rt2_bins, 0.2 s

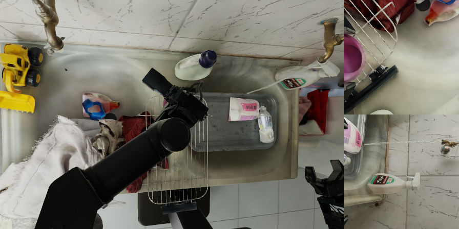R 269 -334 180, 96 15 -25, 15 -99 -2, 107. L 466 188 67, 4 -1 -100, 78 -63 3, 70. Camera 444 324 717, -2 -21 -98, 0 -98 21

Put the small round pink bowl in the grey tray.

0 128 128 128 128 128 128 0 127 103 127 126 129 140 187
